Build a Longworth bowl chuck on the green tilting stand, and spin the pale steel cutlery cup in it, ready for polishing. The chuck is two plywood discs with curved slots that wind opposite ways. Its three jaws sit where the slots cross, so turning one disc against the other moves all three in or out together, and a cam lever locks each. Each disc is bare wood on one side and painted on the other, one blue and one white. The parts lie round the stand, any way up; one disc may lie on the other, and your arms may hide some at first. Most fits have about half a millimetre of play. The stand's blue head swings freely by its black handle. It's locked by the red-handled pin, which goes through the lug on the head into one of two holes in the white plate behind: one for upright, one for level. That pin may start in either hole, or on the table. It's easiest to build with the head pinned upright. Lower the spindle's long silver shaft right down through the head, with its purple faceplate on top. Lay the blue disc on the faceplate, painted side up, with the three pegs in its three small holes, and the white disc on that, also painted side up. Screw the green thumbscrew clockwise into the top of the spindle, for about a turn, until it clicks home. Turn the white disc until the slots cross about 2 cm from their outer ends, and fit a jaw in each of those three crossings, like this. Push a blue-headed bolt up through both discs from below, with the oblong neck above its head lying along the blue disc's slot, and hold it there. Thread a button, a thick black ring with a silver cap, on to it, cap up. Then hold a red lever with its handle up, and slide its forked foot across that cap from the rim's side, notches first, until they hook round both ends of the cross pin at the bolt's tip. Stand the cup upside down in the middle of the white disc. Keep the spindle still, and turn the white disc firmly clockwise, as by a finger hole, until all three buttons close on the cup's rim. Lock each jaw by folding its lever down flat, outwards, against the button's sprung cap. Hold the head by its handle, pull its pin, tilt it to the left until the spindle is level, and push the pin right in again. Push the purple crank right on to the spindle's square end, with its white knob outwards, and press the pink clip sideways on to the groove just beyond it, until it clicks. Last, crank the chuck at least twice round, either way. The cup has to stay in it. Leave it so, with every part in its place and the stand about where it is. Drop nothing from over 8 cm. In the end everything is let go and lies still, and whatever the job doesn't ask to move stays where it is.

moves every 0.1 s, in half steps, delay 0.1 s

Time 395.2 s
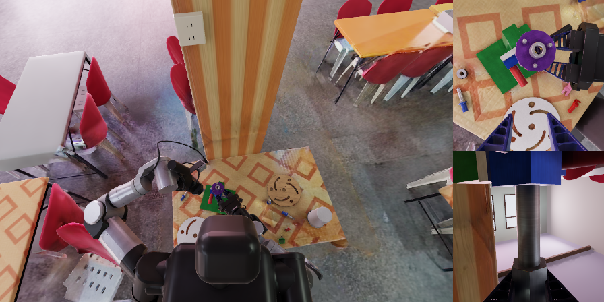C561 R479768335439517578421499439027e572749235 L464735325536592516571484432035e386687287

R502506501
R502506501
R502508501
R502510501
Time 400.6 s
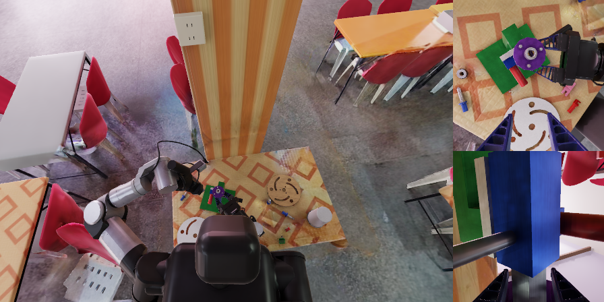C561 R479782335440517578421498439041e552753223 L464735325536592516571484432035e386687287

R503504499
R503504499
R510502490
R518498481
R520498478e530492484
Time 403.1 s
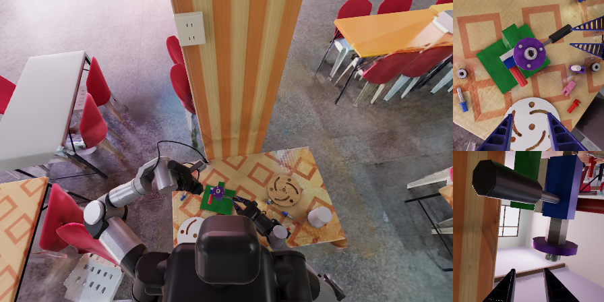C561 R504774324434528570431516429028e589737223 L464735325536592516571484432035e386687287

R527496499502492490500
R529496500501494488500
R523494502501494491500
R523496499501494491500
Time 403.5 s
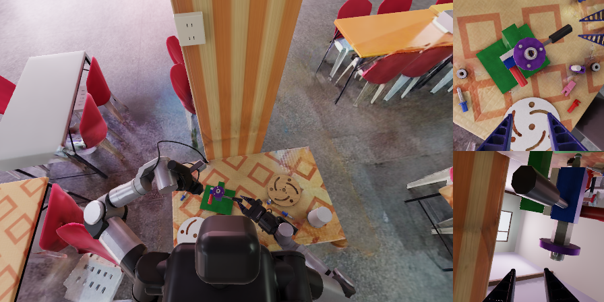C561 R510774324433532567437522426028e597730227 L464735325536592516571484432035e386687287

R527500499501494488500
R529500500501494488500
R529498500501492488500
R529498500501492488500
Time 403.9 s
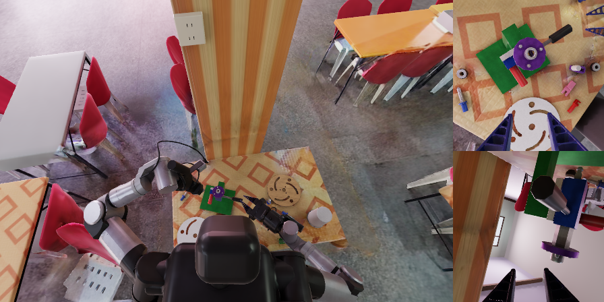C561 R515774324432537564442527423028e602725229 L464735325536592516571484432035e386687287

R522498503501496491500
R520500502501496491500
R526500501502494490500
R530500502501492488500
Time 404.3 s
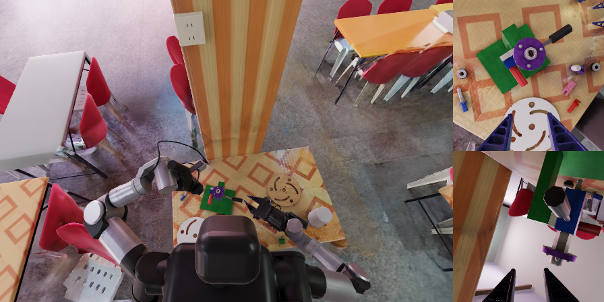C561 R520773324432541561448532421028e606719232 L464735325536592516571484432035e386687287

R532504500499494487500
R530504502501494488500
R520502502501496491500
R523504502501496491500
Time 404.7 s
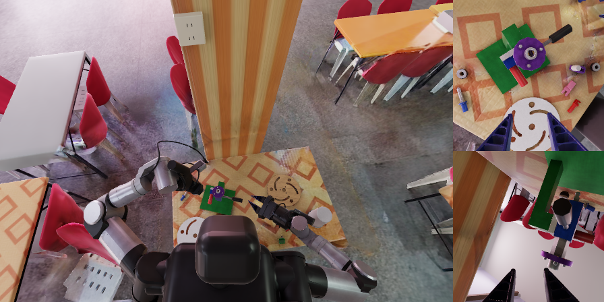C561 R525774324433546559454536419028e609714234 L464735325536592516571484432035e386687287

R526504501501494488500
R532506503500494486500
R532504503500492486500
R530504502501492488500
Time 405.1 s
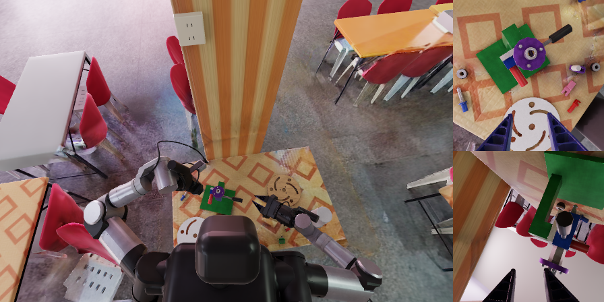C561 R531775324434552555462540417028e611709235 L464735325536592516571484432035e386687287

R522504503501496491500
R523506502500496490500
R528506502501494488500
R532508503501494488500
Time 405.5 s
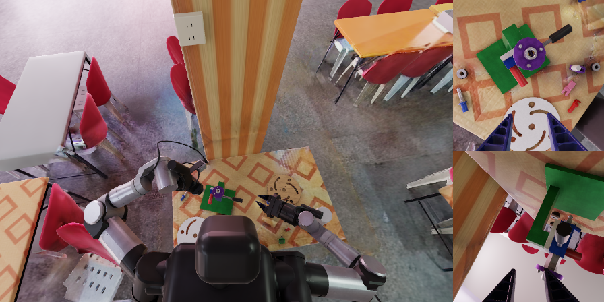C561 R535775324436556553468543416028e612705237 L464735325536592516571484432035e386687287

R532508503500494486500
R532508503500494486500
R520504502500496490500
R523506502500496490500
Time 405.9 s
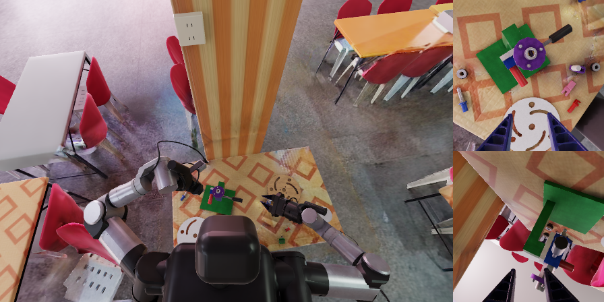C561 R541777324439561550475546414028e613701239 L464735325536592516571484432035e386687287

R528508502501494488500
R530510502499494487500
R531508504499494487500
R530508502499494487500
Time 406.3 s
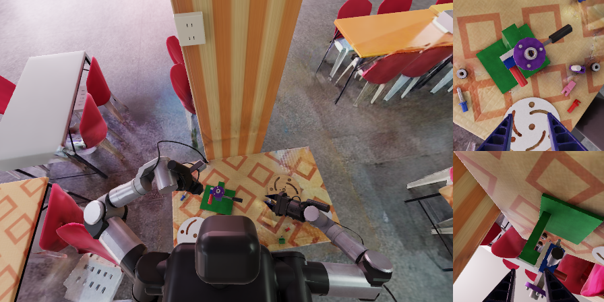C561 R546778325442566547483547413028e614697241 L464735325536592516571484432035e386687287

R523508502500496490500
R523508502500496490500
R528510502499494487500
R532510503500494486500
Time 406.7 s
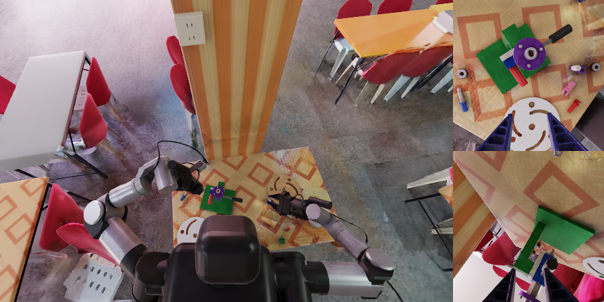C561 R551780325445571545491548413028e614695243 L464735325536592516571484432035e386687287

R530510502499496487500
R530512502499496487500
R523508502500496490500
R523510502497496491500
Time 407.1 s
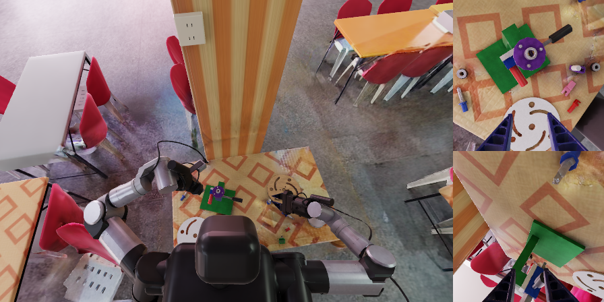C561 R556781325450575543498549413028e614692245 L464735325536592516571484432035e386687287

R528512502496496488500
R531510504499496487500
R529512503499494487500
R530512502497494486500
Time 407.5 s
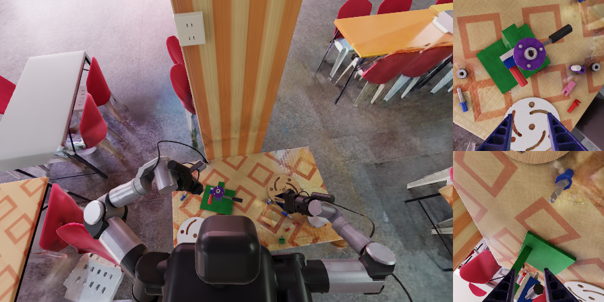C561 R562784326455580539506547412028e614691247 L464735325536592516571484432035e386687287

R525508503498496489500
R525508503498496489500
R528512502498496489500
R529512503499496487500
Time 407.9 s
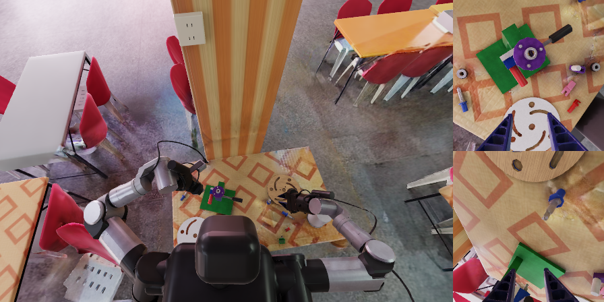C561 R567785326460584537512545412028e614690248 L464735325536592516571484432035e386687287

R529514503497496486500
R529512503497496486500
R522508503498498492500
R520510502497498491500
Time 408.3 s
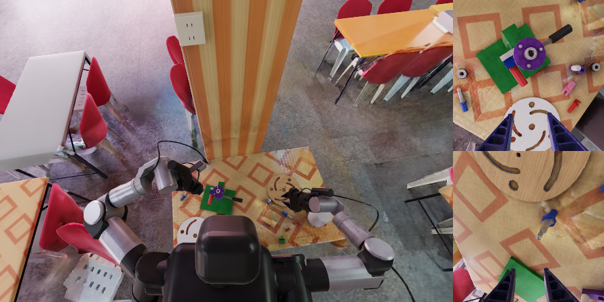C561 R572788326466587535519543411028e614690250 L464735325536592516571484432035e386687287

R525514503496496488500
R527514504496496488500
R528516502497496486500
R527514504497496486500
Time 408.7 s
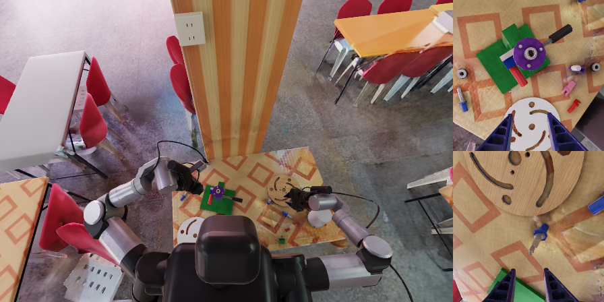C561 R577791327474591532526539411028e613691252 L464735325536592516571484432035e386687287

R518510503497498491500
R519510504497498491500
R525514503496498488500
R527516504496498488500
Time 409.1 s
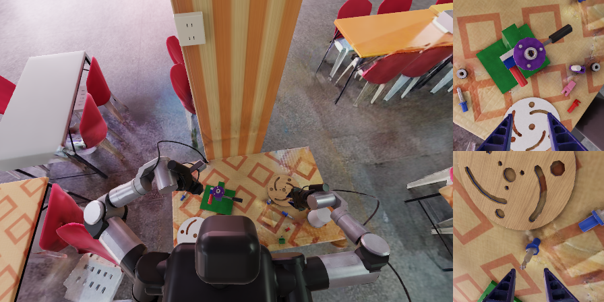C561 R582793327481594529531534411028e613693254 L464735325536592516571484432035e386687287

R525516503495496487500
R527516504495496487500
R517510504498498492500
R516512501497498491500
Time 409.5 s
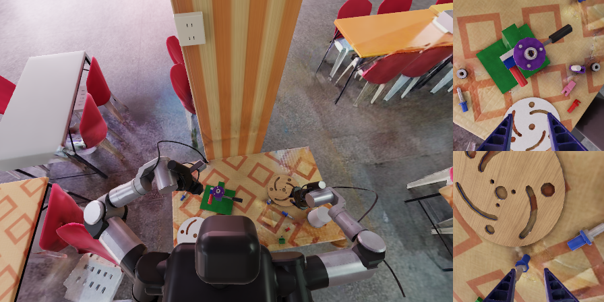C561 R586796328488596526536529411028e612695257 L464735325536592516571484432035e386687287

R522516500494498488500
R522518503495498487500
R524520504495498487500
R520518502494498488500
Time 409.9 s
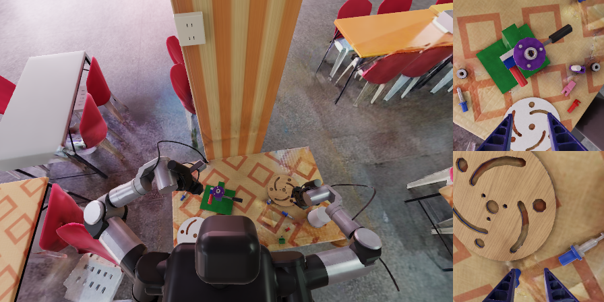C561 R590800328496598522540521411028e610698259 L464735325536592516571484432035e386687287

R522518503495498487500
R518520503495500487500
R513520502495500489500
R513518502495498489500
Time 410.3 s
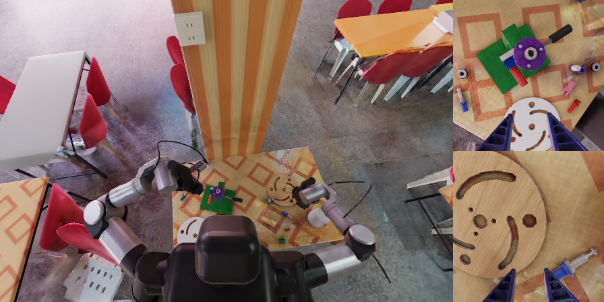C561 R593804329504598518543514411028e608701263 L464735325536592516571484432035e386687287

R513516502495498489500
R509512501496500492500
R507512500496500495500
R504514501496500495500
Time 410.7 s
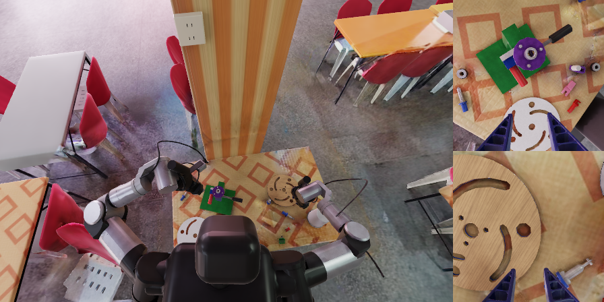C561 R595807329510598515544509411028e606704265 L464735325536592516571484432035e386687287

R504514501497500493500
R503510502
R503510499498500496500
R504510501e493516503
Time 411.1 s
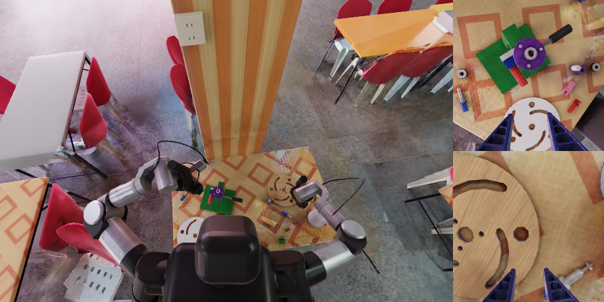C561 R595809329513598513545506411028e605707267 L464735325536592516571484432035e386687287

R502508501498500496500e493516503
R503506502
R502506501
R503506502499502497500
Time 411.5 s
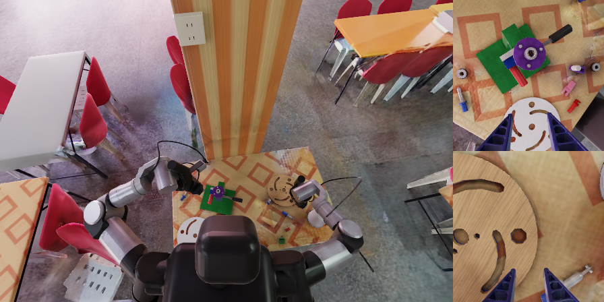C561 R595811329514598512545504411028e604709268 L464735325536592516571484432035e386687287

R503508502498500496500
R502508501
R504508501498500496500
R503508499
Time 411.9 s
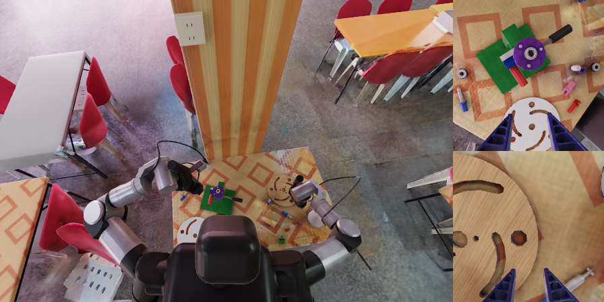C561 R595813329516598510545502411028e602710269 L464735325536592516571484432035e386687287

R502506501499500497500
R504506501
R503506499498500496500
R503504499
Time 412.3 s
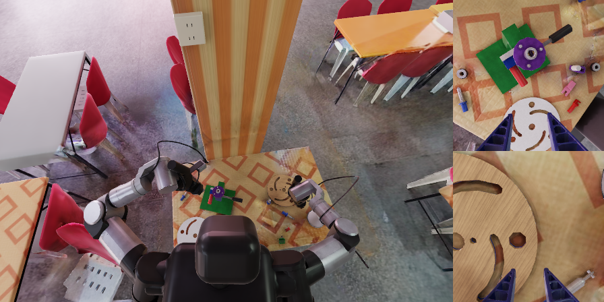C561 R595814329518598509546500411028e602711270 L464735325536592516571484432035e386687287

hold
R504500501
R504500501
hold
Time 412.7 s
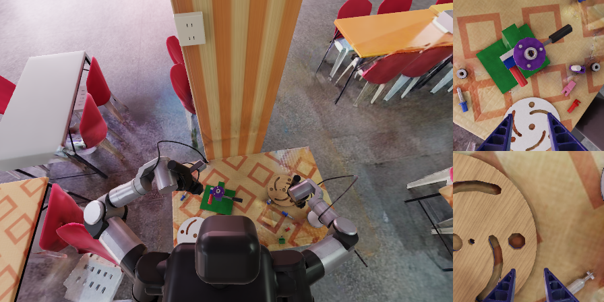C561 R595814329518598509546500411028e601712270 L464735325536592516571484432035e386687287

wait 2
R504512501
R504524501
R506530499502502501500
R506520499
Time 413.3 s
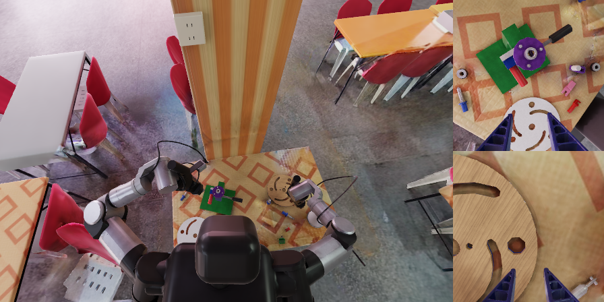C561 R596818330518598510545501411028e600713271 L464735325536592516571484432035e386687287

R507520497
R504526501
R506530499
R506520499
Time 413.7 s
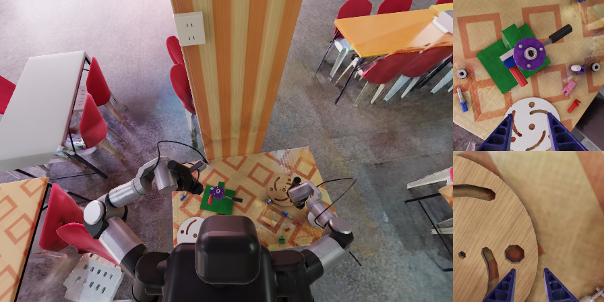C561 R597822330518598510545501410028e598716271 L464735325536592516571484432035e386687287

R507520500
R506524502
R506526502
R505520503
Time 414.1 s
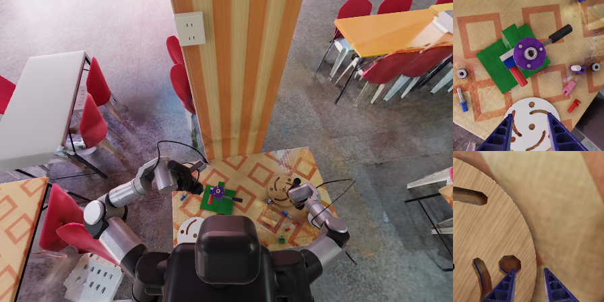C561 R598827330518598510545501411028e596719272 L464735325536592516571484432035e386687287

R503512502
R502508501
hold
hold
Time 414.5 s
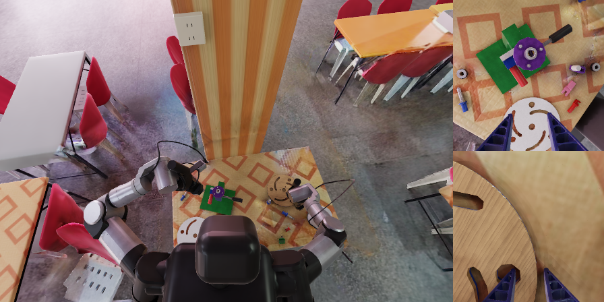C561 R598829330518598510544500410028e595720272 L464735325536592516571484432035e386687287

R500500500500498500472
R499500502500498500472
R500500500500500500486
R500500500500500500486
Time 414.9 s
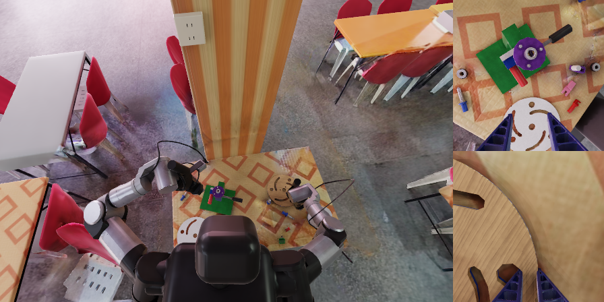C561 R598829330518598510545500411015e596719272 L464735325536592516571484432035e386687287

R500500500500500500486
R500460500
R500420500
R500440507
R494482505
R494500501
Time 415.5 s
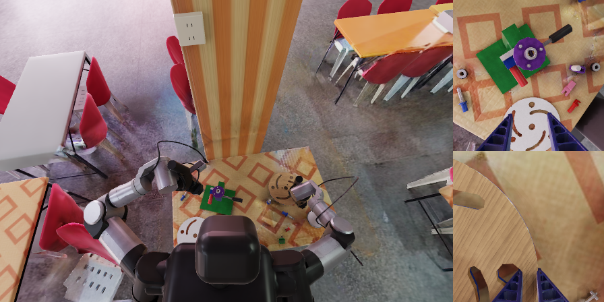C561 R598819330519598510545500411015e599714271 L464735325536592516571484432035e386687287

hold
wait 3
R492490497498502506490 L504498501498498499492
R486482495499502509490 L506496502495496497492
R487476498499502509490 L508494503493494495500
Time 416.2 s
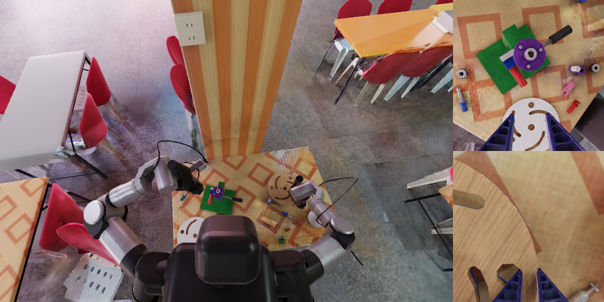C561 R596817329514599508544501410015e600713270 L465734325537592515573482434028e387687287

R482476495498502510490 L508494503493492495500
R483476496499500509490 L509494501495494494500
R485476497499500509490 L508494503495494494500
R482476497498502510490 L509494504495494494500
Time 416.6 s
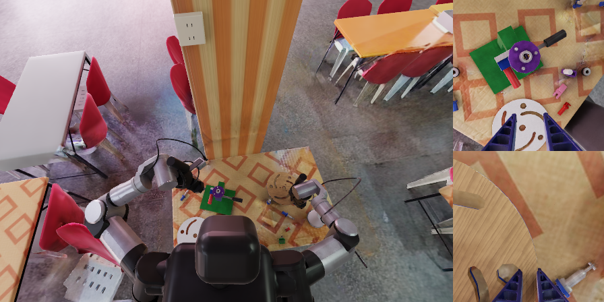C561 R592812328507600506543503410015e602711269 L466733326540591513575476438028e387687287

R490482500500502507490 L508496503495496497500
R490484498501500506490 L506494502495496497500
R485482494499500509490 L507492500496494495500
R481478496498500510490 L509492501495492494500
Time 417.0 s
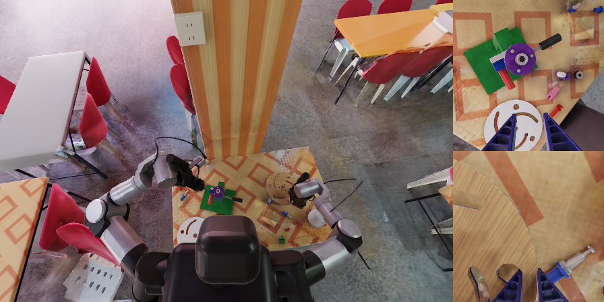C561 R590810327502600505542504409015e603709268 L467732326542590512576473441028e388688288

R482476497498502510490 L510494502493494495500
R482476497498502510490 L509494504493494495500
R483476496499502509490 L508492503495494494500
R483478496499500509490 L508494503495494494500
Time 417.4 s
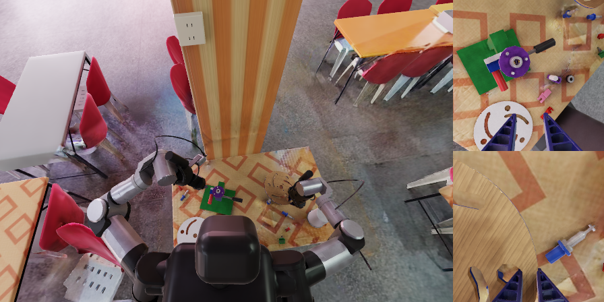C561 R586805326494600503540505408015e604707268 L469731327544589510578467446028e388688289

R483480496498500510490 L508494503493494495500
R482478497498502510490 L509492501493494495500
R483478496499502509490 L510492502495494494500
R482478495499502509490 L510492502493494493500
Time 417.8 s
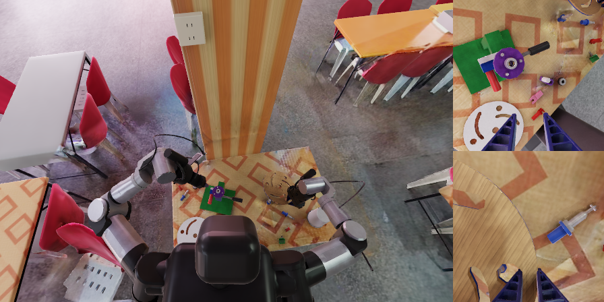C561 R582801325487599501538506408015e605706267 L471729327547588509579463451028e389688289

R482478495498502510490 L510492502492492494500
R481478496499502512490 L508492503493492495500
R485480497499502509490 L508492503495496494500
R486480495499500509490 L508492503495496494500
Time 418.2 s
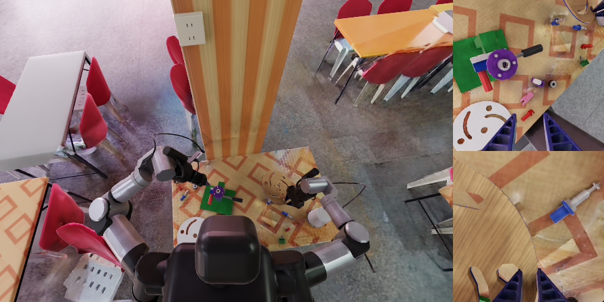C561 R578797323480598500536507407015e606704266 L472728328550586507579457457028e390688290

R481478496498500510490 L509492501493494495500
R482478495498502510490 L510492502492494494500
R481478496498502510490 L510490502493494493500
R483478496498502510490 L508490503495494494500
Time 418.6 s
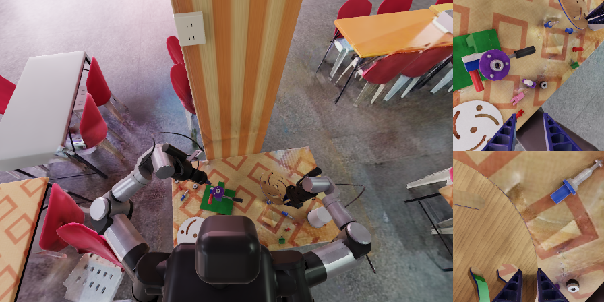C561 R573793322472596498534508406015e607703265 L474726328553584505579452463028e390689290

R481478496498502510490 L508492503493494495500
R488482496499502509490 L508494503493494495500
R485480497499500509490 L509492501493494495500
R482478495498500510490 L509490501492494494500
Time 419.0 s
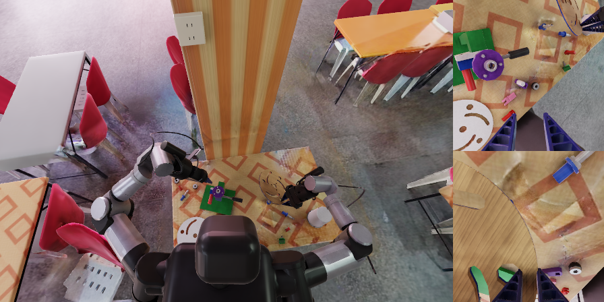C561 R570789320465594496533508406015e607703265 L475725329556583503579448469028e391689291

R481478496498502510490 L509490504493496493500
R482480495498502510490 L509490504493494493500
R482478495498502510490 L510490502492494494500
R482478495498502510490 L509490501492494494500
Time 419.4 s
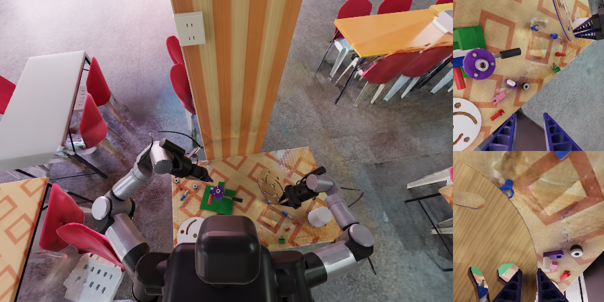C561 R565784319457590494530509405015e607703264 L477723329559581501578443475028e391689291

R485482497499502509490e500508493 L506492502493496495500
R483482496499500509490 L508492503495496494500
R479480495498502510490 L508490503493494495500
R479478495498502510490 L508490503492494494500
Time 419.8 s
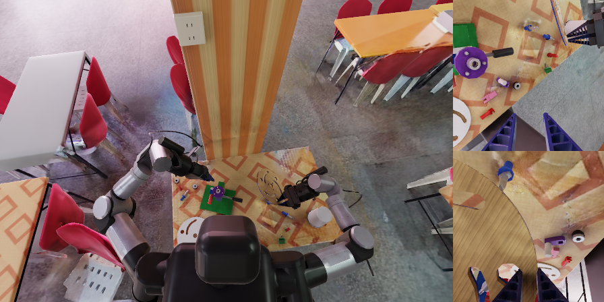C561 R562780318451587494528509405015e608703263 L478721330562579500577439481028e392690292

R480480494498502510490 L509490501492496494500
R480478494498502510490 L508490503492494494500
R480478494498502510490 L508490503492494494500
R485482497499500509490 L508492503495496494500
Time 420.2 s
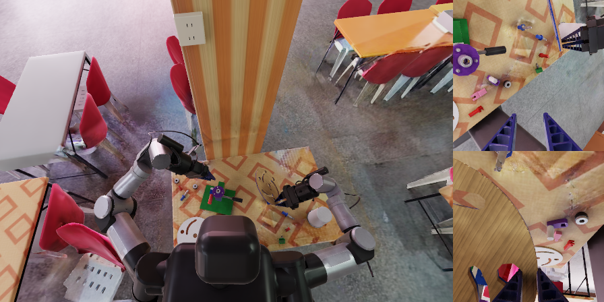C561 R557776317444583492526509404015e608703262 L479719330565576497575435487028e393690292

R485484497499500509490 L508492503495496494500
R481480496498502510490 L508490503492496494500
R478478492498502510490 L508490503492496494500
R478478492498502510490 L508488503492494494500
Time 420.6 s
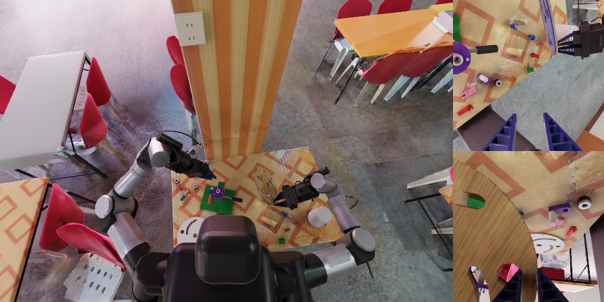C561 R553772315438578491524509403015e608704261 L481717331568573496573432494028e393690292

R480480494496502512490 L509488501492494494500
R479480495496502512490 L509488501492496494500
R485484497499502509490 L506492502493496495500
R483482496499500509490 L505492503493496495500
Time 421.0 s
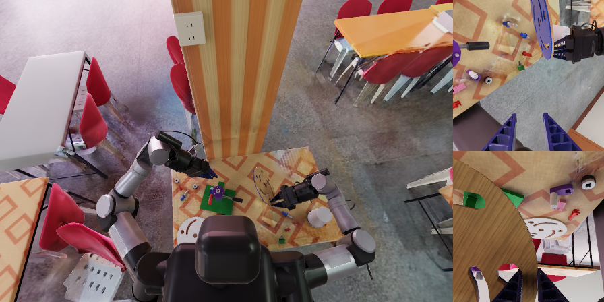C561 R550769314433573491523508403015e608704261 L482716331570571494571429499028e394691293

R480480494498500510490 L506490502492496494500
R477480494498502510490 L508488503492496494500
R478480492498502510490 L508488503492496494500
R479478495496502512490 L508488503492494494500
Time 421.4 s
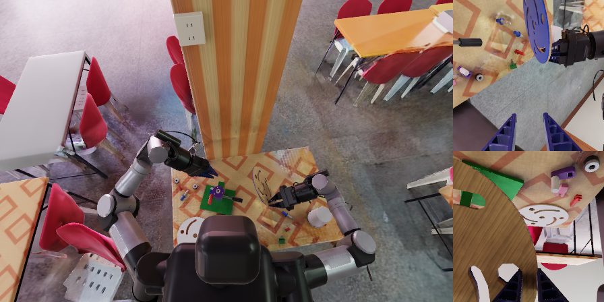C561 R546765313427568490521508403015e608705260 L483713332573568493568427506028e394691293

R479478495496502512490 L508490503492494494500
R483484496499502509490 L506492502493498495500
R483484496499502509490 L505492503493498495500
R479482495498502510490 L505490503492496494500
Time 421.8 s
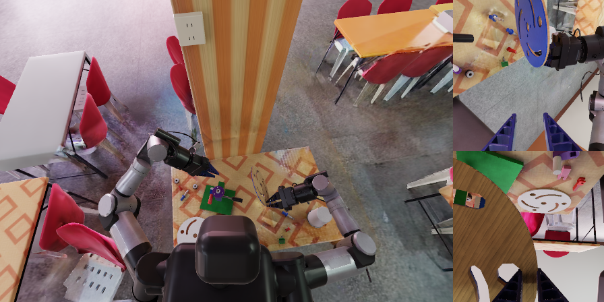C561 R542762312422562489519507402015e609706259 L484712332576565491565425511028e395691294

R477480494498502510490 L506488502492496494500
R477478494498502510490 L506488502492496494500
R477478494496502512490 L508488503490496493500
R477480494498502513490 L507488505490496493500
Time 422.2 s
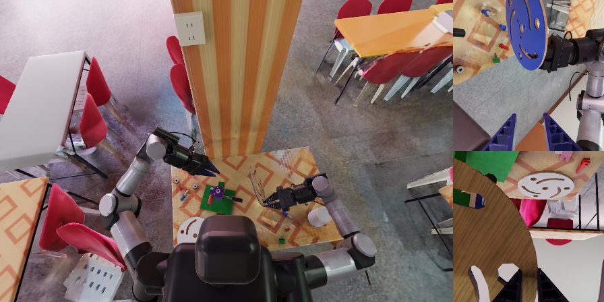C561 R537757310417554489517506402015e609707257 L485709333579561489561423519028e396692294

R483484496499500509490 L505492503493496495500
R483484496499500509490 L503492502493496495500
R479480495498502510490 L506490502491496496500
R478480492498502510490 L505488503491496496500
